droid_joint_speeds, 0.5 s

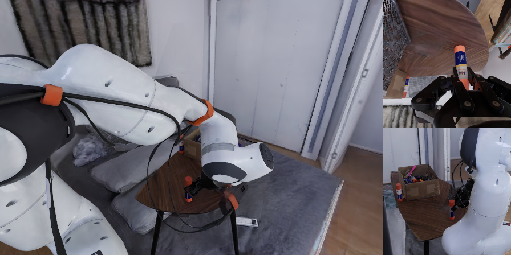R joints -10 -18 -21 -148 35 106 -132, 349 -31 68, 3 70 -71, -100 6 2, 26. Camera -76 -338 581, 73 51 -45, 56 -83 -1

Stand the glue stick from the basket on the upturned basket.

[-0.01, -0.11, 0.00, 0.06, -0.05, -0.12, 0.12, 1.00]
